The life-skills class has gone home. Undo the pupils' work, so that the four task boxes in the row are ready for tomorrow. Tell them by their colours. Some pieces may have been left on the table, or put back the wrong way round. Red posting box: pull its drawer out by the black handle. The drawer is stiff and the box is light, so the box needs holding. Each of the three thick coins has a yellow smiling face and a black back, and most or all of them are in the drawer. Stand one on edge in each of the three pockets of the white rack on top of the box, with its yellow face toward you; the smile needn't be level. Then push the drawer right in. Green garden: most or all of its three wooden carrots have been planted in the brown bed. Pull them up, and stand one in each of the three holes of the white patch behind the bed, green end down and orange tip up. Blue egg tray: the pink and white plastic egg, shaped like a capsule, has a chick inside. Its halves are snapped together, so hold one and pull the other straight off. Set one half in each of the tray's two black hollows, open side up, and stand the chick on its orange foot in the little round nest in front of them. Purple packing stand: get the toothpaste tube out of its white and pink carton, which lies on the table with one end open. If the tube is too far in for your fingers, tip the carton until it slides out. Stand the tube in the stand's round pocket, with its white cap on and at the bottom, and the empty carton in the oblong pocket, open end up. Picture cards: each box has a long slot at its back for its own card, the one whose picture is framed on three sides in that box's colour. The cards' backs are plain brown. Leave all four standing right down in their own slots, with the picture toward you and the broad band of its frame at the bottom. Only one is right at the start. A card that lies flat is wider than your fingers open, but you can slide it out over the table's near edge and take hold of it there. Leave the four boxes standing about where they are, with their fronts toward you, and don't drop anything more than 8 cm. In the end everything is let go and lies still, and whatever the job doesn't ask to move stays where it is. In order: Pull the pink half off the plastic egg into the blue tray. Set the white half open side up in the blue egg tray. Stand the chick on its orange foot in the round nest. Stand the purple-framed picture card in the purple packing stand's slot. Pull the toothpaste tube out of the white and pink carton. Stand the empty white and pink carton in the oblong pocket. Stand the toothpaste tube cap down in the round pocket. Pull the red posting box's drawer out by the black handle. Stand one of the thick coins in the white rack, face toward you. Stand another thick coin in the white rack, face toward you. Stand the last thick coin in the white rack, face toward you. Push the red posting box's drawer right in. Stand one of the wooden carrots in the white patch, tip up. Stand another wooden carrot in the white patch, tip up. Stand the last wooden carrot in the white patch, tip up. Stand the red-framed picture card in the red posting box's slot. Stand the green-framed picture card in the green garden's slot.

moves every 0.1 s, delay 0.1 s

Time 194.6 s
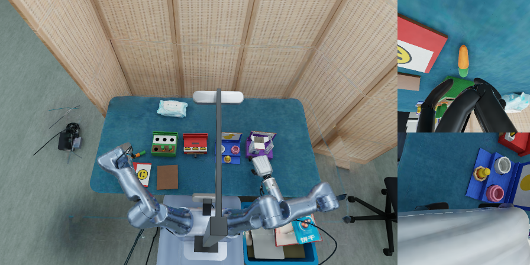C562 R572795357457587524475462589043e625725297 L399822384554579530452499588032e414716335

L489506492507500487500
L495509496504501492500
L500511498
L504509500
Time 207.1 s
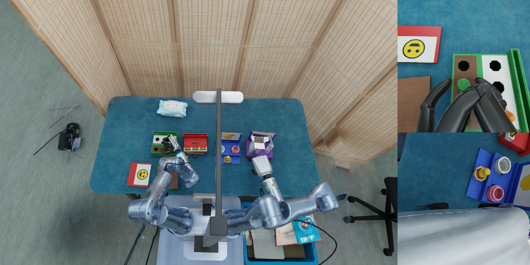C562 R572795357457587524475462589042e625725297 L445813392436577502503500600036e472741338

L500509501
L501503500
L500499501501500500470
L500499501501500500470
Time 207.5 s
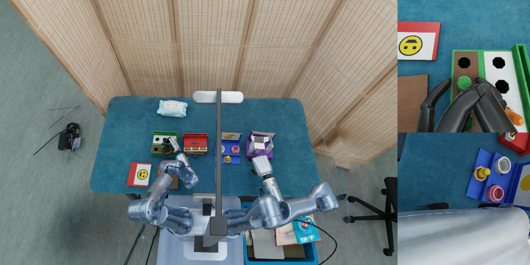C562 R572795357457587524475462589042e625725297 L445816391436577502503500600024e472745335

L500499501500501500491
L500499501500501500495
L500499501500500500495
L500499500501500500495
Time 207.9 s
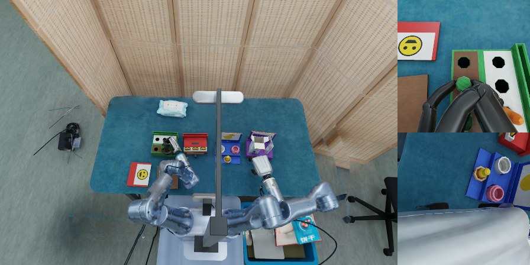C562 R572795357457587524475462589042e625725297 L445816392436577502503500600020e472744336

L500489500500500500504
L500480500
L500472501
L501471500
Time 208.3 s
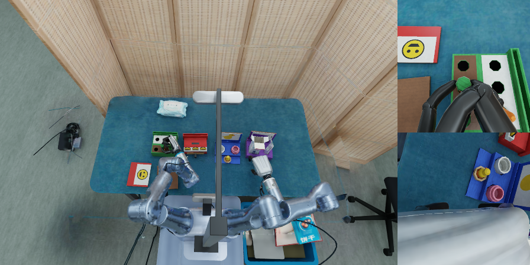C562 R572795357457587524475462589042e625725297 L445809391436577502504500600020e471738339

L501467501e490474513
L500464501e487471513
L496476501498505493500
L493488502496509487500
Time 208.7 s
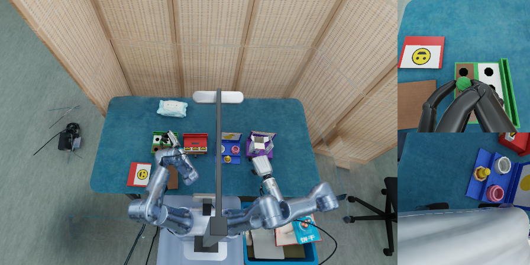C562 R572795357457587524475462589042e625725297 L445797392440580504506500600020e465726344

L489496501494510485500
L490500500494511485500
L492502498493511486500
L494503496493511486500
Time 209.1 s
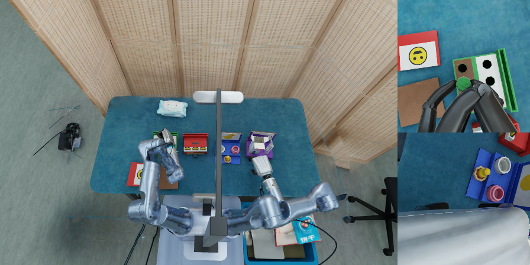C562 R572795357457587524475462589042e625725297 L442797392457590505520505598020e452714347

L497504494493511486500
L498506492492511486500
L501507490492510486500
L503507488492510486500
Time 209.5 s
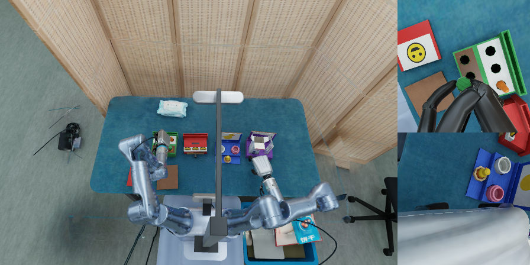C562 R572795357457587524475462589042e625725297 L441799390480598499538508592019e435702344

L508508486491510486500
L510509484491510486500
L515509482491510486500
L516509481491510487500
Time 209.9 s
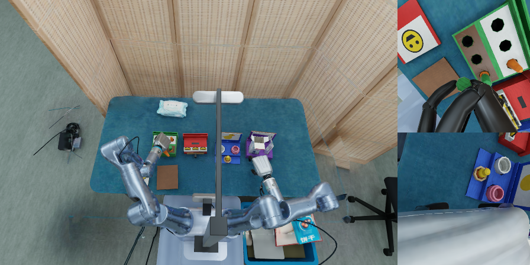C562 R572795357457587524475462589042e625725297 L446802384499599490551509585019e423697338

L521509482490510487500
L524510482490510486500
L525511483491510487500
L524514483491511488500
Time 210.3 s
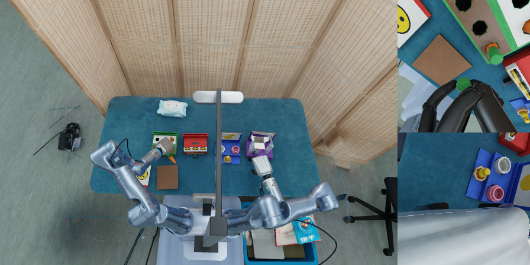C562 R572795357457587524475462589042e625725297 L455806377517595475564509576019e415696333

L524516485490511487500
L521519485490511488500
L519521484490512490500
L520522483490512490500
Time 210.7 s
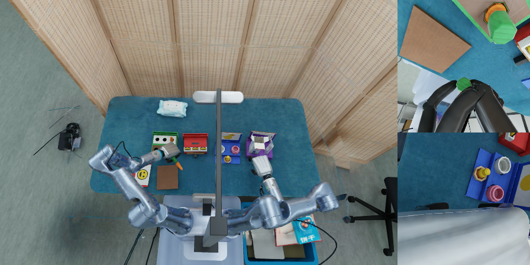C562 R572795357457587524475462589042e625725297 L465813370532585457575506566019e412704333

L520523483490512490500
L522522481490511489500
L515514487495508494500
L514511487496506495500
